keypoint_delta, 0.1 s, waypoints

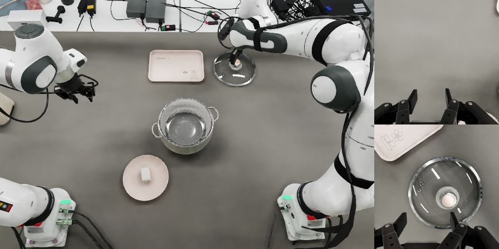R 271 889 760, 3 100 3, 53 -4 85, 78. L -394 788 450, 0 100 -1, 99 0 15, 54. Camera 1032, 2 92 40, 100 -3 0

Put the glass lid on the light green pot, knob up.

R520517533496497497488505491 L501500500495501499504500500
